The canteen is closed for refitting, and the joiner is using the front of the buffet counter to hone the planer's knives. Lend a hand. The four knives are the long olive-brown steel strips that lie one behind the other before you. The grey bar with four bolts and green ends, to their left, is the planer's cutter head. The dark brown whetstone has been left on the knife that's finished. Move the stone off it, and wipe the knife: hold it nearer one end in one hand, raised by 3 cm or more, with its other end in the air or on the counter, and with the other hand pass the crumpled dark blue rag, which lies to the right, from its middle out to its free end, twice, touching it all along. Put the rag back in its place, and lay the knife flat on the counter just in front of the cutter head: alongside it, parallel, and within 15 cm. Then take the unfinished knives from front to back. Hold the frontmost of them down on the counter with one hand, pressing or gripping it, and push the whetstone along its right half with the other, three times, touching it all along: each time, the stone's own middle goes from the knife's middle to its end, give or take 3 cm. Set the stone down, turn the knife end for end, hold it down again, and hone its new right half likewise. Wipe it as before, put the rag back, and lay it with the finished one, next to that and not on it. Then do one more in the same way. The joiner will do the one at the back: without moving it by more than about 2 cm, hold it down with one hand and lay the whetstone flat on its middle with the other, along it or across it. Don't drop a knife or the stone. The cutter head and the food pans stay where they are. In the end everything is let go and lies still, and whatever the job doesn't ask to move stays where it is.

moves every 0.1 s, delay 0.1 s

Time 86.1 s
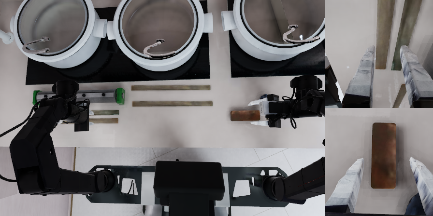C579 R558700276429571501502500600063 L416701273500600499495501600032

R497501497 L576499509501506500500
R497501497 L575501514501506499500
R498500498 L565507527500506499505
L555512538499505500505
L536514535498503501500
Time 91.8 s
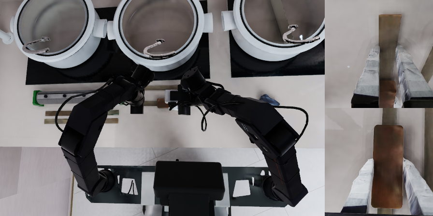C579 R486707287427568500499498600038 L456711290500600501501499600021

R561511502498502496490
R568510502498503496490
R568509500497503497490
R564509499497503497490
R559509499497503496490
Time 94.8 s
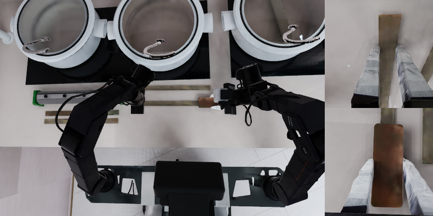C579 R524707288429570501502500600038 L457711290501600501502499600021

R433489497
R416496498502497501490
R414505499
R434513499
R456517498
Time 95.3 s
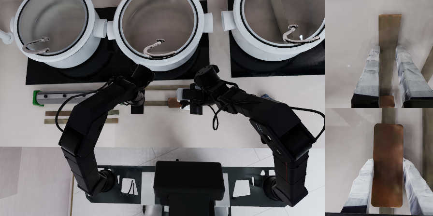C579 R489706287430571500501501600038 L457711290501600501502499600021

R481514501
R495513501
R514512498
R526512497498500497490
R546511498498501497490
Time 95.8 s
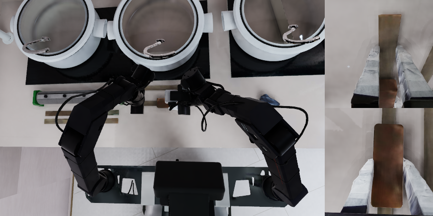C579 R485707288427568501499498600038 L457711290500600502502498600021

R562511501498502496490
R569511501497503496490
R569510500497503496490
R563509499497503496490
R559509498496503496490
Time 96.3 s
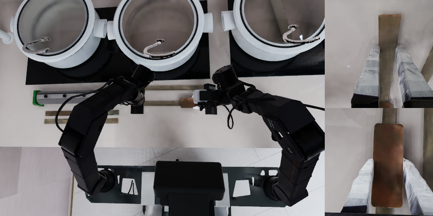C579 R513707288427568501499497600038 L457711290501600502502498600021

R546509498497503497490
R535509498497503497490
R523503497497502497490 L500497500
R518497497497502497490 L500494500
R528493494498502498490 L499493500500500500519
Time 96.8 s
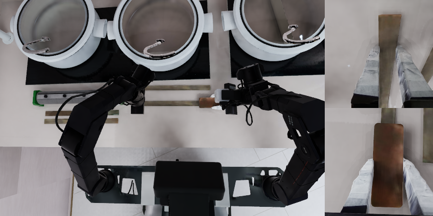C579 R526707287428570500500500600038 L457711289500600500502500600021

R539490493 L500492501500500500519
R550495491 L505489502501513500515
R554501487498502499490 L510486503501525499500
R543510488497503499490 L516486499501540499500
R529514492497503499490 L521488496501551499500
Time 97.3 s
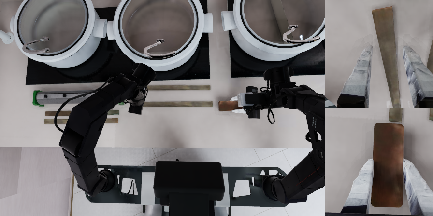C579 R547705283429571501501499600038 L459707289499600499536501593038

R514515494 L524493492501556499500
R507514496497502500490 L524497491501558499500
R502509497498501500519 L524498491500559499500
R503506498498501500519 L524499494500559499500
R503505498498500499516 L525499499501558499500
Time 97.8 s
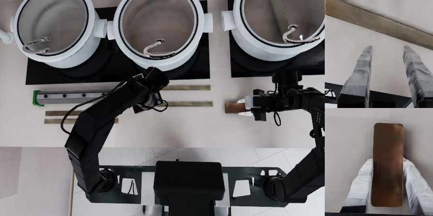C579 R550708282429570501501499600053 L469705285500600500599500512038

R503505497 L524500502500558500500
R505496498 L524500506500558500500
R507487498 L524502509500558500500
R508480501500501499505 L524502510500558499500
R508478502501501500505 L524502509500558499500
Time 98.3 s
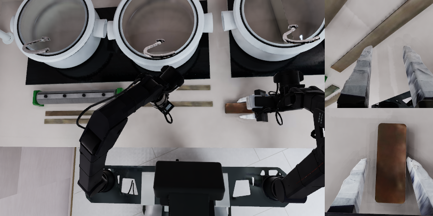C579 R551704281429570500501501600057 L479704287500600500556500417038

R506487501 L522502506500551500500
R504496501 L520502504500543500500
R502501500 L513502502500523500500
R502501500 L506502501500506500500
R502501500
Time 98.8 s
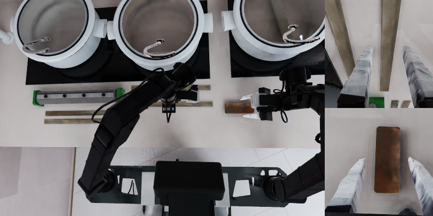C579 R552700281429570501501500600059 L486705289500600500499500400038

hold
L501499501
L501498501
L501499500
hold
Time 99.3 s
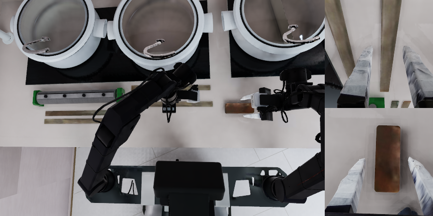C579 R552700281429570501501500600059 L486705289500600500499500400038

L501503499
L501507499
L500512498
L499516497
L499515497
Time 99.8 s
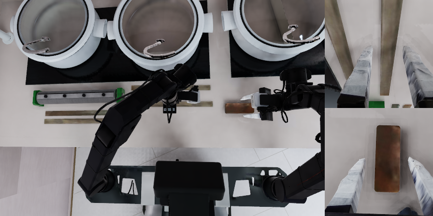C579 R552701281429570501501500600059 L487709289500600500499500400038

L499511498
L500506500500501500461
L500503500500501500461
L500502500500500500476
L500502500500500500480
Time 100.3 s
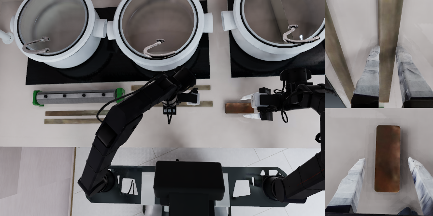C579 R552701281429570501501500600059 L486711288500600500498500400021

L500502500500500500480
L500501500500500500480
L500494500
L500486500
L500480500
L501477501
L502483501
L502490501
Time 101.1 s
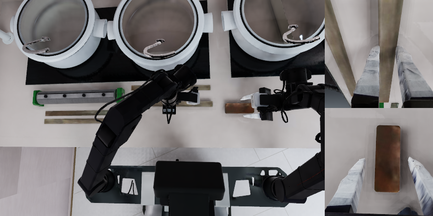C579 R552701281429570501501500600059 L486707288499600499498499400021

L501495500
L500496500
L500496501
L500496500
L500497500
hold
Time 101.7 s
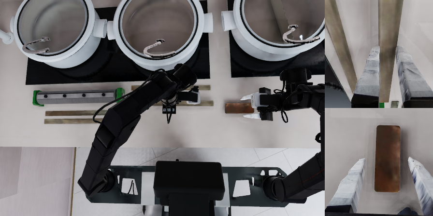C579 R552701281429570501501500600059 L486705288500600500497500400021

hold
hold
L500500497500492500490
L500500493500483500490
L500499485500467500490
L501499480500454500490
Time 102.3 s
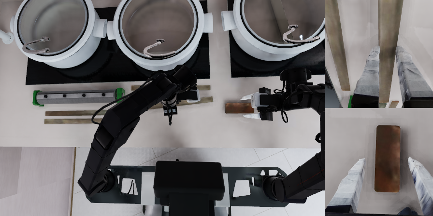C579 R552701281429570501501500600059 L486705285500600500527500404021

L500497478500450500490
L500497480501449500490
L500498484501448500490
L500498487500448499490
L500499493500447499490
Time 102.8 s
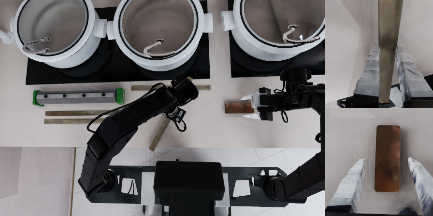C579 R552701281429570501501500600059 L486704277499600500595500470021

L500499497500447500490
L500500503500448500490
L500501507500448500490
L500502513500447500490
L500504516500447500490
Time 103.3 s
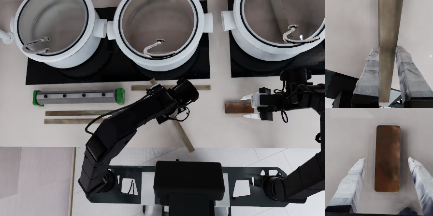C579 R552701281429570501501500600059 L487703278500600501577499563021

L499505522499446500490
L498506525499446500490
L498514521499459501490
L498522515499472501490
L498521507499486501490
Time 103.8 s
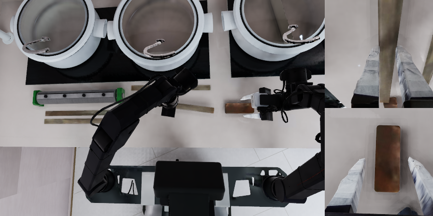C579 R552701281429570501501500600059 L487706287500600501507499600021

L498516504499496501490
L497509500499499501519
L498504501499500500519
L499502501500500500515
L498503501
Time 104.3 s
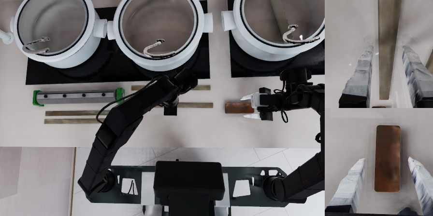C579 R552701281429570501501500600059 L487709287500600501504499600037

L498503501
L498503500
L498502501
hold
hold
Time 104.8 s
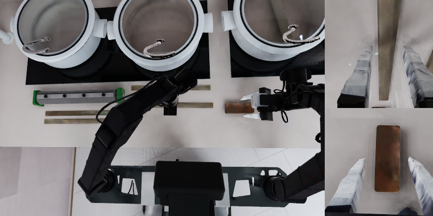C579 R552701281429570501501500600059 L487710288500600501503499600038

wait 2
R498504500 L494498500
R496508501 L488495500
R492513501500500500495 L470495500
R489517499499499500495 L455495501
R491516497 L443495501
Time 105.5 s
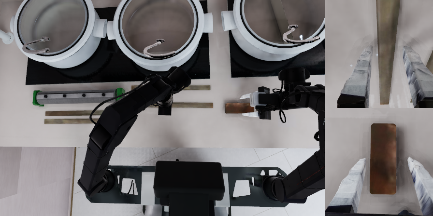C579 R551704283429570503503499600055 L477710288499600500505500600038

R495514496 L441494501
R497508496499499500460 L452497500
R497504496499499500460 L464500500
R497502498500499499460 L482504500
R497501498500499499463 L493506500
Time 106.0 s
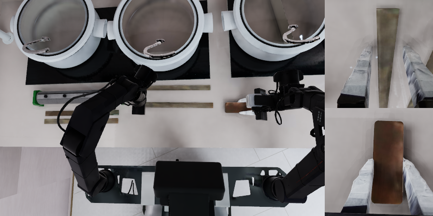C579 R550707283429570501502500600037 L457711289499600501503499600038

R497501498500499500463 L499505499500500500462
R497501498500499500463 L501502499499500500462
R497501498 L501502500499500500476
R498501498 L500502500500500500480
R498501498 L500502499500500500480
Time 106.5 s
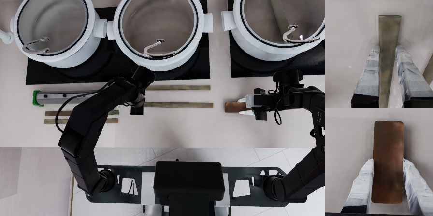C579 R550707283429570502502500600037 L457711289500600501503499600021

R498501498 L500501500500500500480
R498494498 L500501500
R497487498 L500501500
R479484503
R461482510
R450484512504499501490 L500500500
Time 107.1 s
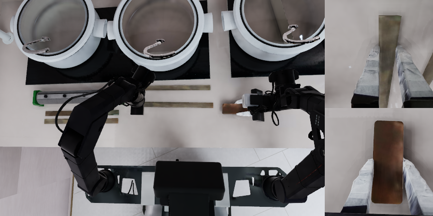C579 R543705282430571499503504600037 L457711289500600501503499600021

R449488511503499501490 L500499499
R461490509503499502490
R474492507503499502490
R489495506
R495494505
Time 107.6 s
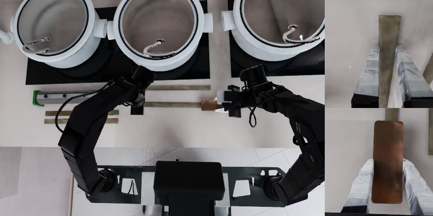C579 R527703285430572499502503600037 L457711289500600501503499600021

R499495505
R500495505
R500495505
R500494505
R500495504
R500497502
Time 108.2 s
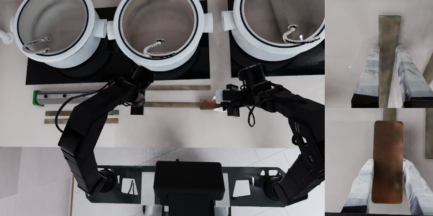C579 R526702286430571500502501600037 L457711289500600501503499600021

R501498501
hold
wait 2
R488501500
R477501500
R454503499
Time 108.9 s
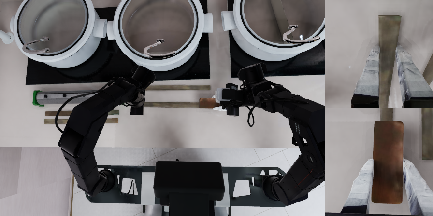C579 R524702286430571501504502600037 L457711289500600501503499600021

R440504497
R423507497501497500490
R415511497
R431513498502497501490
R453516498502498501490
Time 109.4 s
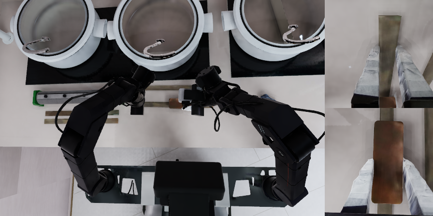C579 R493705287430572501503502600037 L457711289500600501503499600021

R480513500
R494511500
R512511496
R525510497
R545509497498500498490
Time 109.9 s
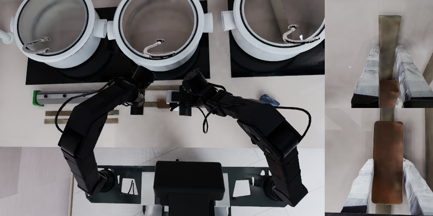C579 R487707287427569502501498600037 L457711289500600501503499600021

R560510499498501497490
R566510499498503496490
R566508498497503496490
R562508496497502497490
R557508497497502497490
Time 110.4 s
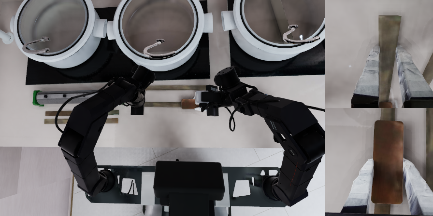C579 R514707287427568502500498600038 L457711289501600501503499600021

R544508497497502497490
R533508497497502497490
R508499497498502497490
R488491497497502498490
R457489497
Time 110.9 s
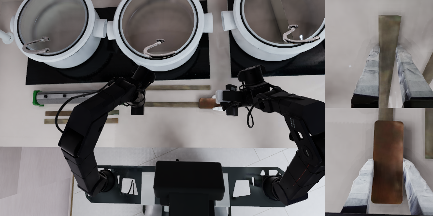C579 R525706287430571502504502600038 L457711289501600501503498600021

R431488497
R414496498502496501490
R412505498502497500490
R433513498502497500490
R454516497501497501490
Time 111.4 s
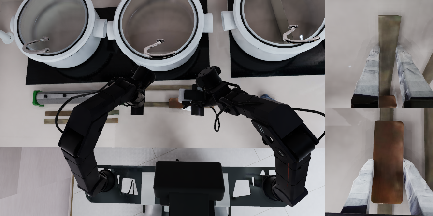C579 R493705287430572501503502600038 L457711289500600501503498600021

R479513500
R494512500
R512511496
R524510496
R544510496499501497490
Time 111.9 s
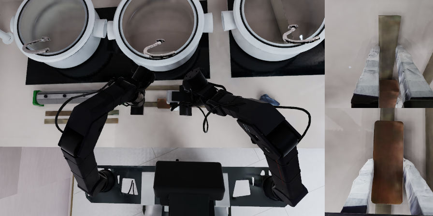C579 R487707287427568501500499600038 L457711289500600501503499600021

R560510499498502496490
R567510499497502496490
R567509498497502497490
R562509497497503497490
R557508496497503497490
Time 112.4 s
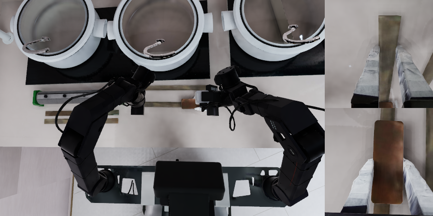C579 R512707287427568502500498600038 L457711289501600501503499600021

R544508496497502497490
R533508497497502497490
R508500497498501497490
R489492497497502497490
R458490496498500498490
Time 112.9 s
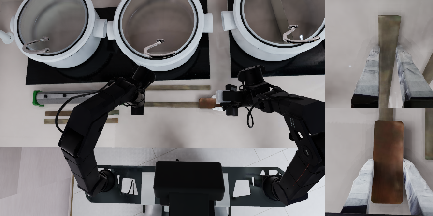C579 R525706287430571502504501600038 L457711289500600502503498600021

R431488497
R415496498502497501490
R411505499502497501490
R432513497501497500490
R454517497
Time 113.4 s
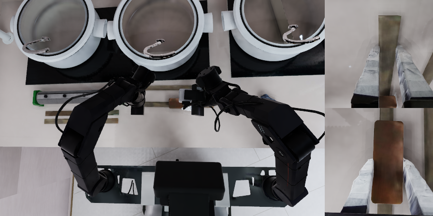C579 R490706287430571500502502600038 L457711289500600501503499600021

R480513499
R494512499
R512511496
R524511496
R545511496
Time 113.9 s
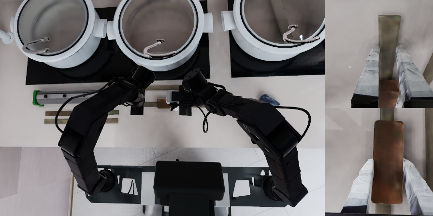C579 R487707287427568501501499600038 L457711289500600501503499600021

R560511499498502497490
R567510499498503496490
R567509498498502496490
R562509496497502497490
R557509497497503497490
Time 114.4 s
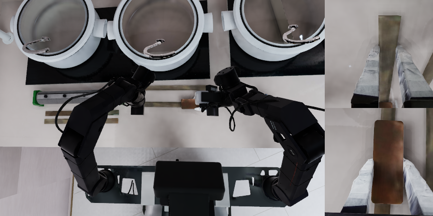C579 R514707287427568502500497600038 L457711289501600501503499600021

R544508496497502497490
R534508496496502497490
R523500496497502497490
R518492496497502497490
R534491492
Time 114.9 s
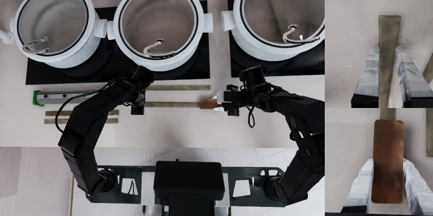C579 R529706285429571501502501600038 L457711289501600501503498600021

R550492491
R564497489
R566502485498502499490
R552510487497503499490
R536514491496503500490
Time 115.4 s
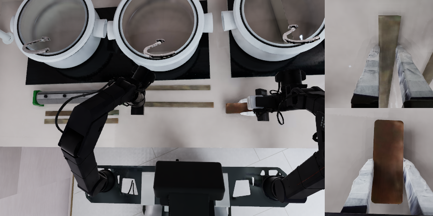C579 R553704281429571502501498600038 L457711289501600501503499600021

R517515493497501501490
R506514495497502500490
R500508496498501500519
R500505496498500500519
R500504496498500500516
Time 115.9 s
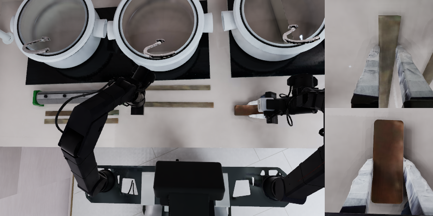C579 R559708280429570503503499600053 L457711289500600501503499600021

R500504496
R500504496
R500504497
R501503497
R500502498
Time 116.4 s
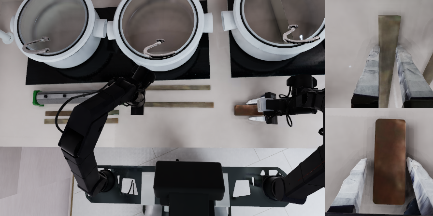C579 R559709279429570502503500600055 L457711289500600501503499600021

hold
hold
hold
R500490500
R500480500
R515471511501507499506
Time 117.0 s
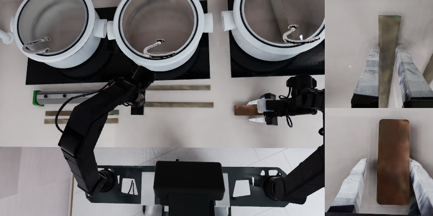C579 R559706278429570500503502600055 L457711289500600501503499600021

R530468522502514498506
R547479531502523498506
R555490535502527499500
R545497528501522500500
R532498520502514501500
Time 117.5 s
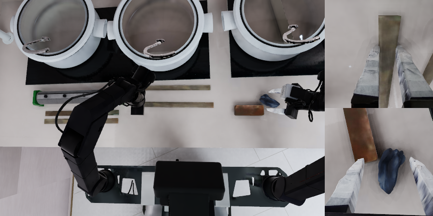C579 R579698290434572524536502593063 L457711289500600501503499600021

R515498510502506501500
R507499505501503500500
R501498502
R501498502
R501498502
